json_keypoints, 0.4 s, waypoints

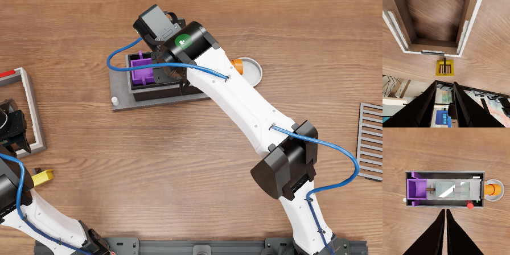R 408 65 171, 35 7 -93, 16 -99 -1, 4. L 226 424 109, -35 -16 -92, 41 -91 0, 31. Camera 28 35 895, 31 -1 -95, 0 -100 1
{"right": {"points": [366.1, 57.2, 283.2, 406.5, 77.4, 171.4, 410.3, 53.4, 171.1]}, "left": {"points": [267.6, 443.0, 220.0, 236.4, 400.8, 109.1, 215.5, 447.4, 109.1]}}

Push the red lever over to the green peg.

{"right": {"points": [366.0, 57.2, 283.2, 406.4, 77.2, 171.4, 410.2, 53.8, 171.1]}, "left": {"points": [268.5, 446.6, 210.0, 235.3, 402.0, 100.7, 213.7, 447.9, 100.3]}}
